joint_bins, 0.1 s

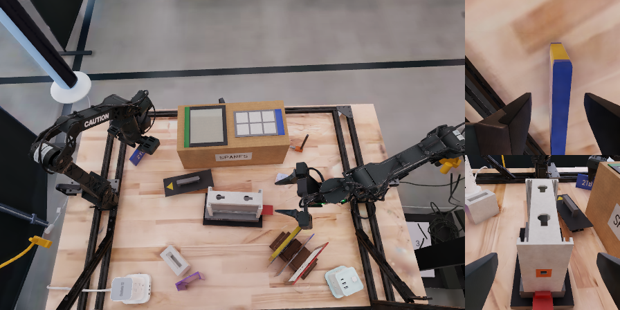R joints 21 56 33 -4 23 12, -52 -133 196, 8 90 -43, 100 -8 1, 79. L joints 61 89 52 -60 0 0, 194 354 56, -10 5 -99, -48 -88 0, 41. Camera -291 9 1034, 41 -1 -91, -3 -100 -1

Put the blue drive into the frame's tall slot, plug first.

128 128 128 128 128 128 255 128 108 114 136 128 127 134
